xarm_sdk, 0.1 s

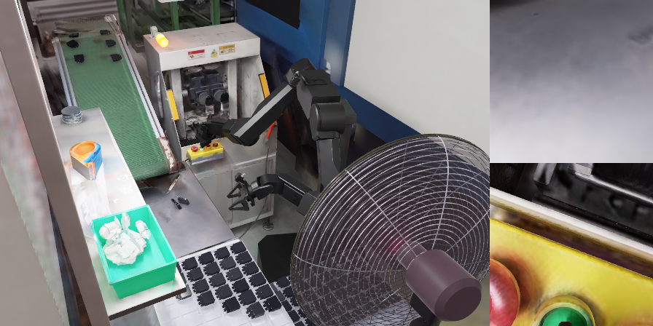R 476 -449 -20, 28 -35 -89, -78 -63 0, 0. L 372 217 120, 88 -1 -47, -1 -100 0, 75. Camera 468 1565 1235, -9 -82 -56, -99 11 0
right.set_servo_cartesian([475.7, -448.6, -19.8, 179.8, -26.8, -50.9])
right.set_gripper_position(0)
left.set_servo_cartesian([372.5, 216.6, 120.1, 179.7, -61.7, -0.1])
left.set_gripper_position(634)

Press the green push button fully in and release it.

right.set_servo_cartesian([479.6, -450.7, -25.5, 180.0, -26.8, -50.4])
right.set_gripper_position(2)
left.set_gripper_position(643)
